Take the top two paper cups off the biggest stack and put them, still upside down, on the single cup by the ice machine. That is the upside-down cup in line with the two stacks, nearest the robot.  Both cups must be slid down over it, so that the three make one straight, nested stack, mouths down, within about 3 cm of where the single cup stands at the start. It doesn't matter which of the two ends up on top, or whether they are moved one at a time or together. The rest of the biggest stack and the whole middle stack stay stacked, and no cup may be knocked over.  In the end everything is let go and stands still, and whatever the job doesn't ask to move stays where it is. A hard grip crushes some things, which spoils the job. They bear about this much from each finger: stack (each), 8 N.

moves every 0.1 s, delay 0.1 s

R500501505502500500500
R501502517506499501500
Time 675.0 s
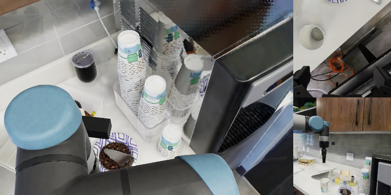C556 R472639288499600500599501486085

R502503534512498501500
R505504552519497502500
R508503567525496501500
R512500576529495501500
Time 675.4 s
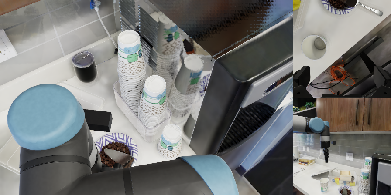C556 R472639295498600509599503488085

R515496578531495500500
R517493572531495499500
R517492561527496498500
R514493545521497498500
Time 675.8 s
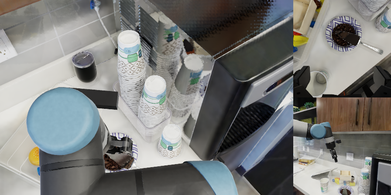C556 R475638314497594534600506493085

R510496529514498498500
R507499516508499498500
R504501508504500499500
R503502503
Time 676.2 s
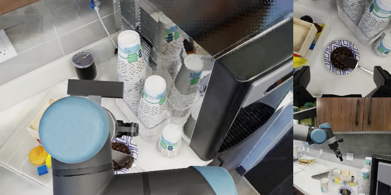C556 R478636322497588547600505496085

R502503501
R501503500
R501503500
R501503499
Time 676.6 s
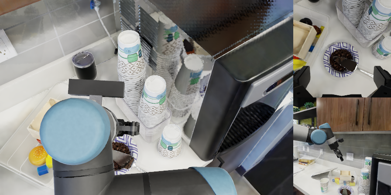C556 R478636323498588548600505496085

hold
hold
hold
hold
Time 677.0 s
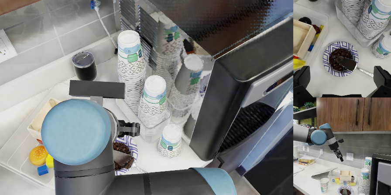C556 R479636323498588548600505496085

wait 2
R499499502
R499498508502499501500
R499497518505499501500
R499496530508499502500
R500496542511499502500
R501495553514498503500
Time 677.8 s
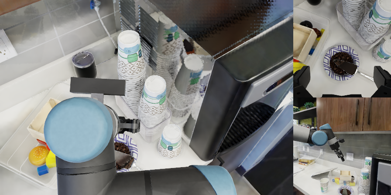C556 R479636326497586551600505496085

R502495561517498503500
R504494567519497503500
R506494570522497503500
R508494572523497503500
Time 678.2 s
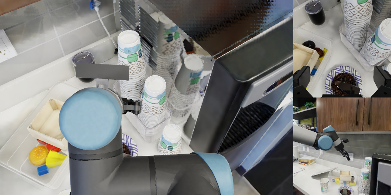C556 R479635340494579561600508499085

R510494571525497502500
R512494568526496501500
R514494563526496500500
R516494557526496499500
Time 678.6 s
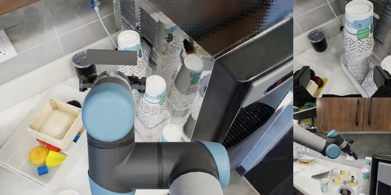C556 R481633357491565576599509503085

R517495551525496498500
R517495544525497498500
R517497536523497497500
R516498529522497497500
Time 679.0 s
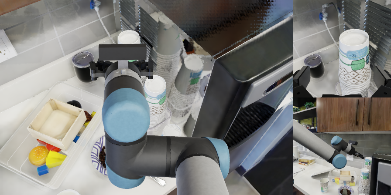C556 R486631370489547588599507508085

R514499523519497497500
R512499517516498497500
R509500513513498497500
R507500508509499498500
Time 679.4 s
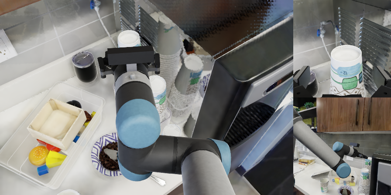C556 R489630376489532594599503511085

R504501505506499498500
R502501503504500499500
R501502502
hold
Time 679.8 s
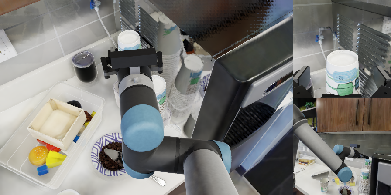C556 R490630378488526596599500512085

hold
hold
hold
hold
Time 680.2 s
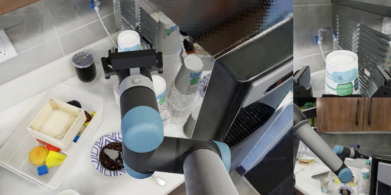C556 R491631378489526596599500512085

hold
hold
hold
R499501505499500500489
R499503511499500500489
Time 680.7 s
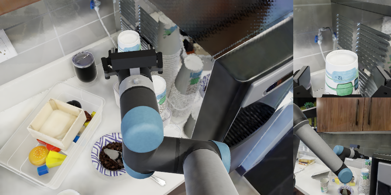C556 R491631378489526596599500512085

R498505516500500500489
R498506520
R498506523
R497506524
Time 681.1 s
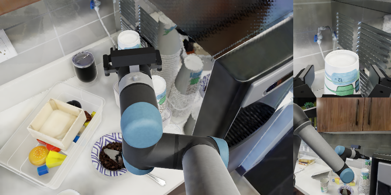C556 R490632381489526596599500512074

R498506524
R498505522
R498504521
R498503519
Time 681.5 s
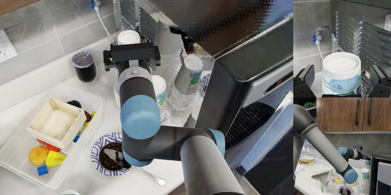C556 R490634387489526596599500512074

R498503518
R498503516
R498502515
R498502514
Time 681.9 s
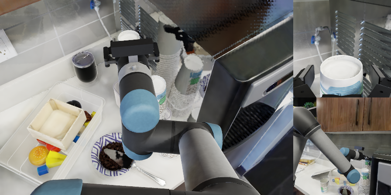C556 R489635391489526596599500512074

R498501513
R499501512
R499501511
R499501510
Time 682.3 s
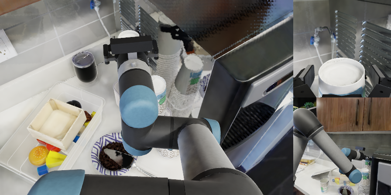C556 R489636394489526596599500512074

R499501509
R499501508
R499501507
R499500507
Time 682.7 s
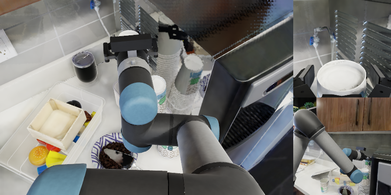C556 R489637396489526596599500512074

R499500506
R500500506
R500500505
R500500505
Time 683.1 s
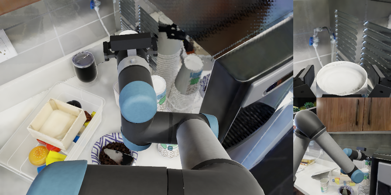C556 R488637397489526596599500512074

R500500505
R499500505
R499500505
R499500505
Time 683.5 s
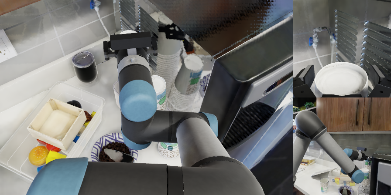C556 R488637398489526596599500512074

R500500505
R500500505
R500500505
R500499504
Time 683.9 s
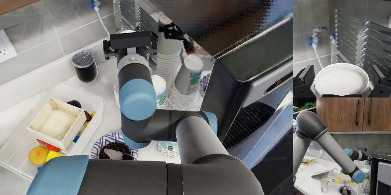C556 R488637399489526596599500512074

R500499503
R500499502
hold
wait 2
R500499501500500500478
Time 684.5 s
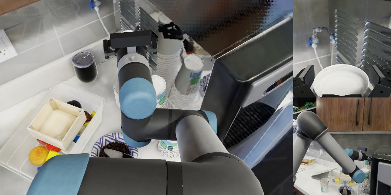C556 R488637399489526596599500512074

R500500501500500500478
R500500500500500500478
hold
R500500500500500500491
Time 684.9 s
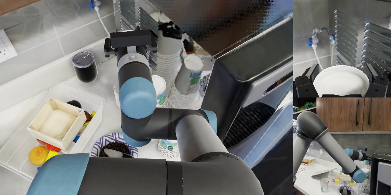C556 R488637400489526596599500512057

hold
R500494500
R500488500
R500482500
R500476499
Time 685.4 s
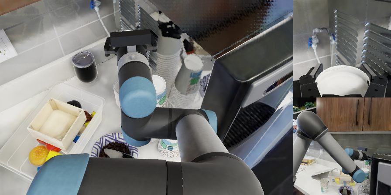C556 R488637400489526596599500512053

R500473499
R500471499
R500471499
R500472499
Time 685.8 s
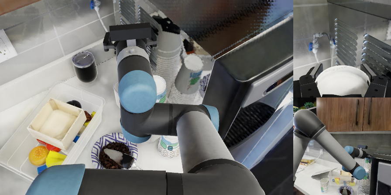C556 R488632400489526596599500512053

R500472499
R500472499
R500471499
R500471499
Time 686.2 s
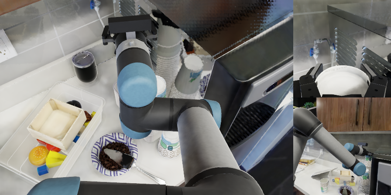C556 R488626400489526596599500512053

R500470499
R500470499
R500470499
R500472499
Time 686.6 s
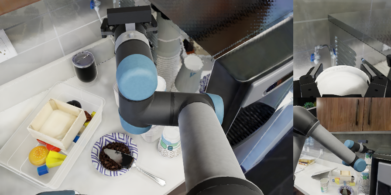C556 R488621400489526596599500512053

R500472498
R500472498
R500471498
R500472498
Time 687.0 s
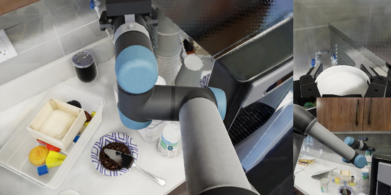C556 R488615400489526596599500512053

R500477499
R500483499
R500488499
R500492499
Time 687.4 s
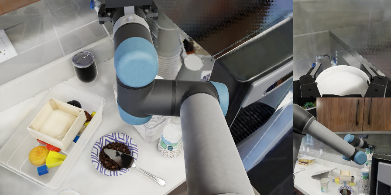C556 R488610400489526596599500512053

R500494498
R500495498
R500496499
R500498499
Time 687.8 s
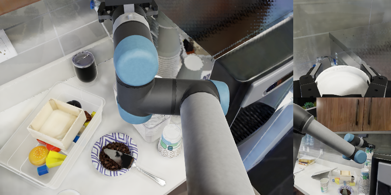C556 R488609400489526596599500512053

hold
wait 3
R504502496
R507502491
R511502486
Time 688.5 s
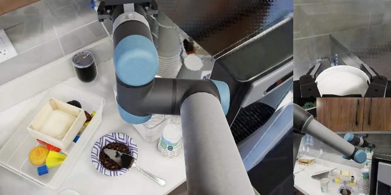C556 R488608399489526596599500512053

R513501483
R515501481
R515501480
R516501480
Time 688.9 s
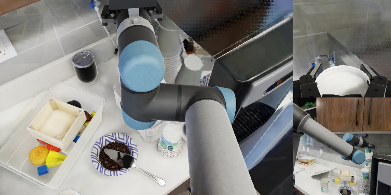C556 R491608396489526596599500512053

R515501481
R516501481
R516501481
R516501480
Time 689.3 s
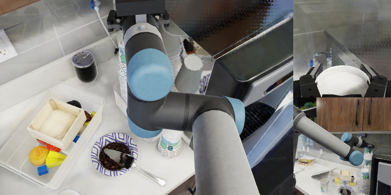C556 R495608391489526596599500512053

R516501480500499500500
R516501480
R516501480
R516501480
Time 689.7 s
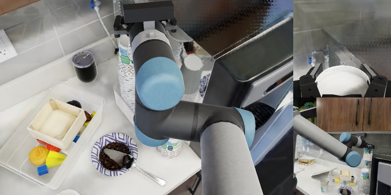C556 R498608386488526596599500512053

R515501480
R515501480
R515502480
R515503480
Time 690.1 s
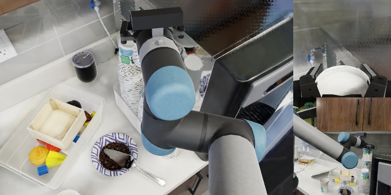C556 R502608382488525596599500513053

R516504480
R516504480
R516504480
R516504480
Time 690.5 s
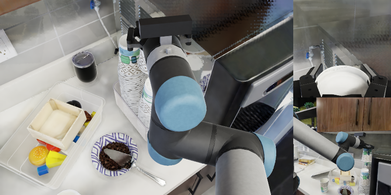C556 R505609377488526596599500513053

R515504481
R514506481
R514508482
R514510482
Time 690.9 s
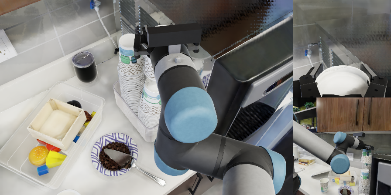C556 R509609372488525596599500513053

R514511482
R514512482
R514512482
R514512482
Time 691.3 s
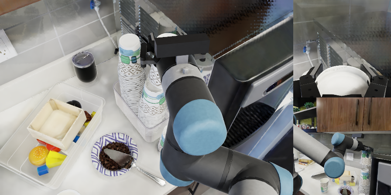C556 R512612368488525596599500513053

R514512482
R512514484499499500500
R511517486
R510519488
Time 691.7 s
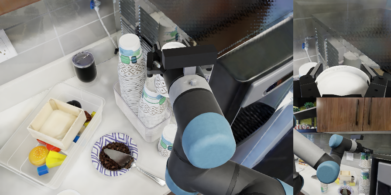C556 R515614364488526596599500513053

R509521489
R508522489
R508523489
R508524490
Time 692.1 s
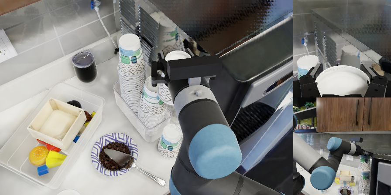C556 R517619361487526596599500513053

R508523490
R507524493
R505525495
R504526496
